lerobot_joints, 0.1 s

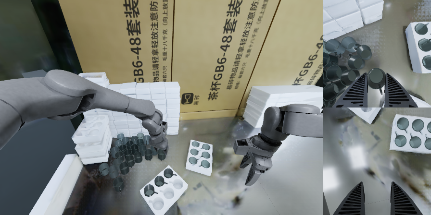R joints 41 -86 -114 -128 11 -53 58, 389 -359 182, 1 0 -100, 98 -21 1, 74. L joints -39 17 126 -75 -136 31 30, 578 31 104, 25 -11 -96, -39 -92 0, 49. Base. Camera 51 24 778, 84 1 -55, 1 -100 0
{"right_j1.pos": 40.9, "right_j2.pos": -85.6, "right_j3.pos": -114.1, "right_j4.pos": -128.5, "right_j5.pos": 10.8, "right_j6.pos": -53.2, "right_j7.pos": 58.4, "right_grip.pos": 62, "left_j1.pos": -39.4, "left_j2.pos": 17.3, "left_j3.pos": 125.9, "left_j4.pos": -75.1, "left_j5.pos": -135.9, "left_j6.pos": 30.9, "left_j7.pos": 30.0, "left_grip.pos": 41, "forward.pos": 0.0, "left.pos": 0.0, "turn_left.pos": 0.0}

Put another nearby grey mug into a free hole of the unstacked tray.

{"right_j1.pos": 40.9, "right_j2.pos": -85.6, "right_j3.pos": -114.1, "right_j4.pos": -128.5, "right_j5.pos": 10.8, "right_j6.pos": -53.2, "right_j7.pos": 58.4, "right_grip.pos": 62, "left_j1.pos": -40.5, "left_j2.pos": 17.9, "left_j3.pos": 125.7, "left_j4.pos": -76.3, "left_j5.pos": -136.5, "left_j6.pos": 31.3, "left_j7.pos": 30.7, "left_grip.pos": 37, "forward.pos": 0.0, "left.pos": 0.0, "turn_left.pos": 0.0}
